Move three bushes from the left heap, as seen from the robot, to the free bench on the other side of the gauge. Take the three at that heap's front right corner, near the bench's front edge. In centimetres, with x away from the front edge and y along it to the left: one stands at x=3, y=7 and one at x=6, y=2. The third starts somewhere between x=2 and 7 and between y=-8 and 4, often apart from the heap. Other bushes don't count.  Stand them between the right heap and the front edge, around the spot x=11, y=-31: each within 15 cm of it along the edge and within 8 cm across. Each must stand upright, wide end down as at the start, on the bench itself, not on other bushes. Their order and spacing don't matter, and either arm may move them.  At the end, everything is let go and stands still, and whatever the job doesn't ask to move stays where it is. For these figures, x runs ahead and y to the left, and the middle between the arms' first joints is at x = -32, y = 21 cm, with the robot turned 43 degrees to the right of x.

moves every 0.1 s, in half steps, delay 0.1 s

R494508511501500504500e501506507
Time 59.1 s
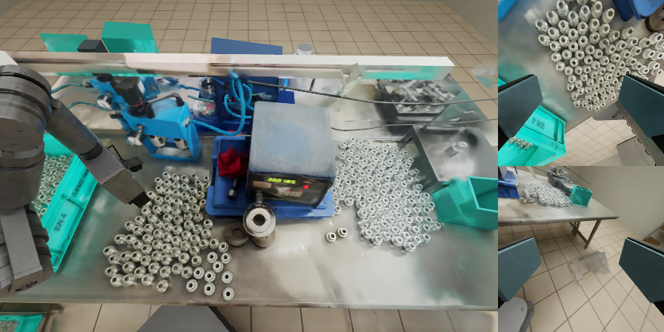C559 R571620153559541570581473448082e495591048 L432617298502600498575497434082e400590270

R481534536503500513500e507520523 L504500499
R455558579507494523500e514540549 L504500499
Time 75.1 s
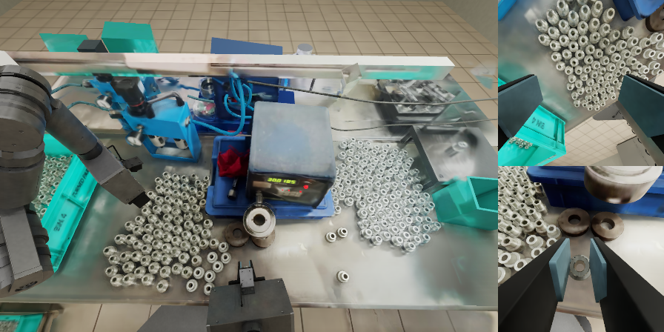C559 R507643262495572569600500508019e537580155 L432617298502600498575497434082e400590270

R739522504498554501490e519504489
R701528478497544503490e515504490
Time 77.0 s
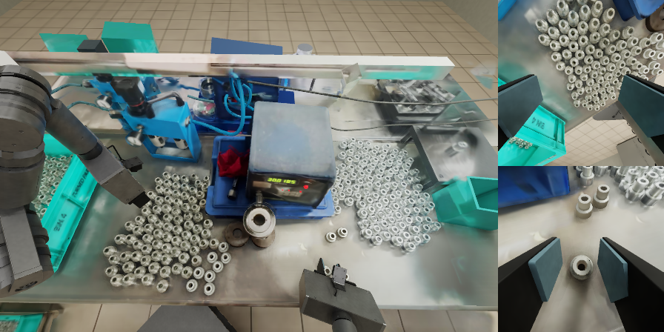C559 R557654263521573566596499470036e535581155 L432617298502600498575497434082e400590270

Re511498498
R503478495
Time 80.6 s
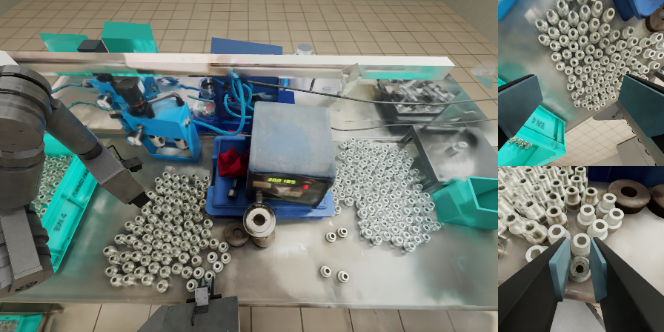C559 R477654252491572568599499514019e520588152 L432617298502600498575497434082e400590270

R500500500500500500482
R499476498
R499452496
R517444496
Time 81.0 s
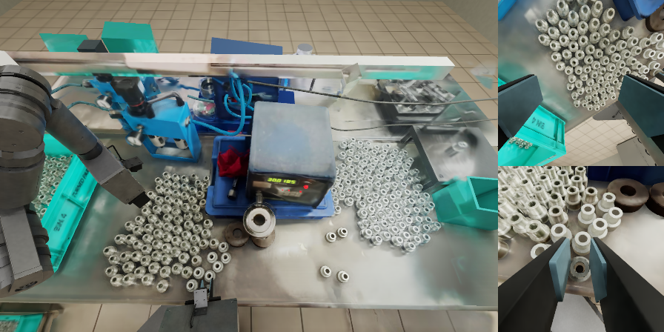C559 R477651251491573568599500513019e522587152 L432617298502600498575497434082e400590270

R534444494
R521470497e536484508
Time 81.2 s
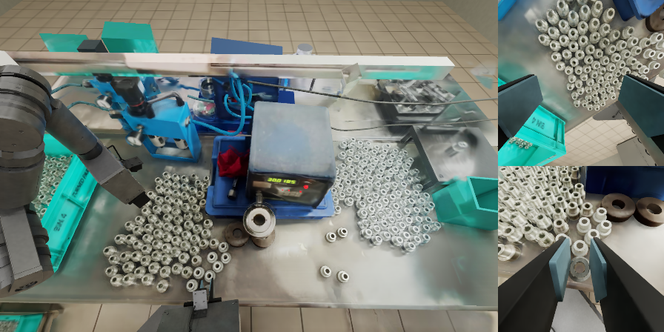C559 R479645250491573568599500514019e526586153 L432617298502600498575497434082e400590270

R506494500e512488508
hold
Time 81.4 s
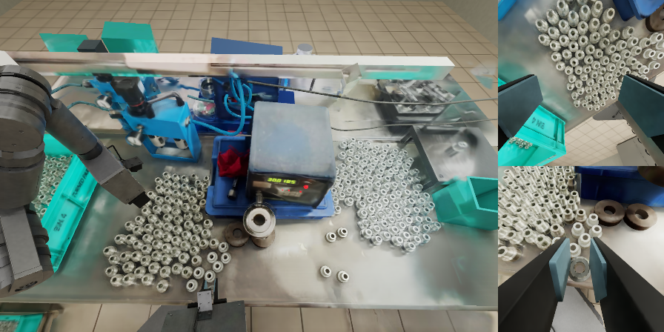C559 R481643250491573568599499514019e530585153 L432617298502600498575497434082e400590270

hold
hold
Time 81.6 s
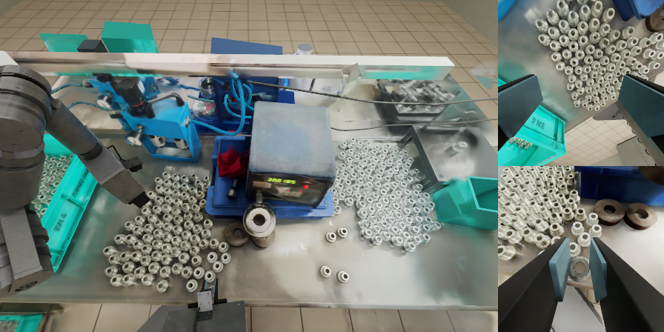C559 R481643250491573568599499514019e530585153 L432617298502600498575497434082e400590270

hold
R516500510500504500490e498498501
R560502532502514499490e503496503
R615502553502524499490e507494505
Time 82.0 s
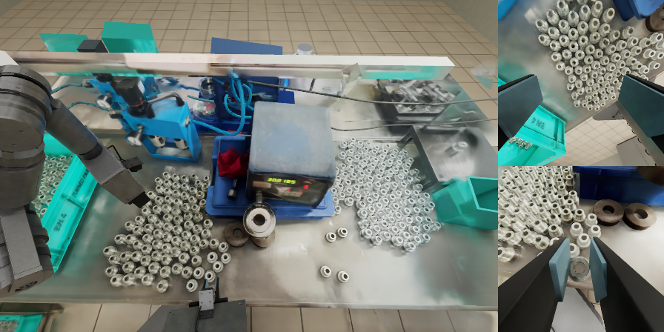C559 R484643252493573568599499511019e530584154 L432617298502600498575497434082e400590270

R660506562502532499490e511492504
R684510552500536500490e512490505
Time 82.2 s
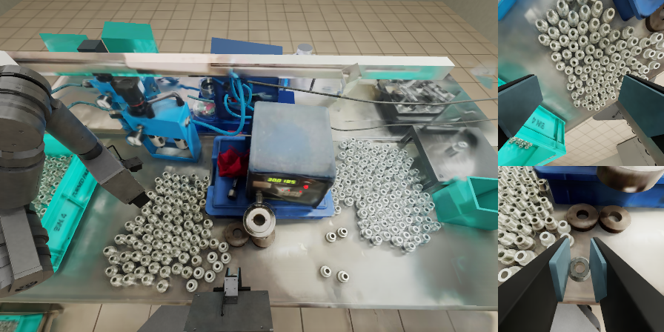C559 R499643258501572569600499500019e531584154 L432617298502600498575497434082e400590270

R688514533500536500490e514492504
R672516515498534501490e511492504
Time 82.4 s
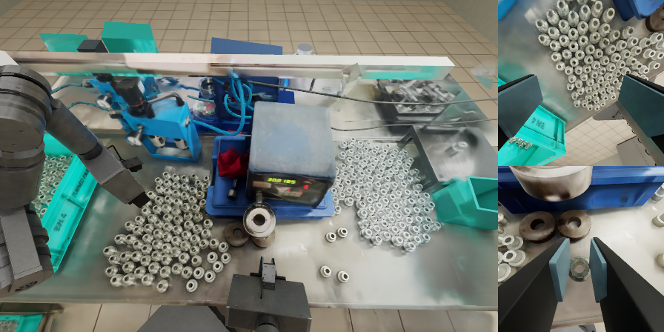C559 R520645264510572569599499486019e532583154 L432617298502600498575497434082e400590270

R635516499498526501490e508494503
R578510495498516501490e506498500
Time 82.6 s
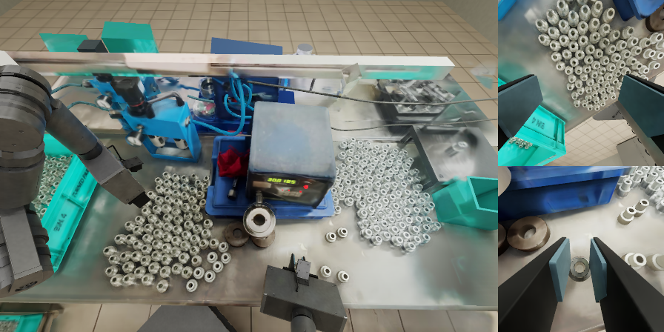C559 R538647265518573566597499474019e533582155 L432617298502600498575497434082e400590270

R527506498e501498502
hold
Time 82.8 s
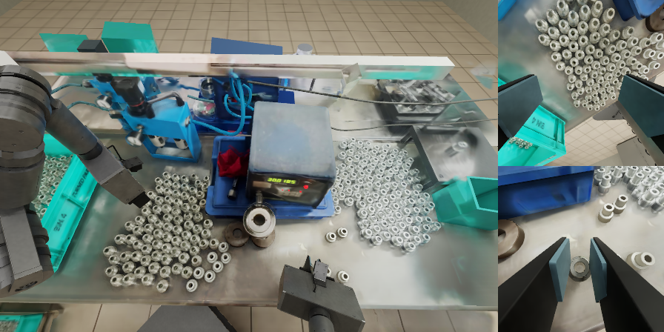C559 R545648264521573565595499470019e534581155 L432617298502600498575497434082e400590270

hold
hold
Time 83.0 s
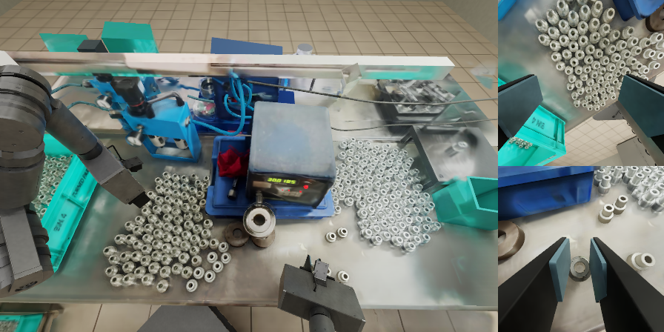C559 R545648264521573565595499470019e534581155 L432617298502600498575497434082e400590270

hold
R500512500
R500524500
R500526500
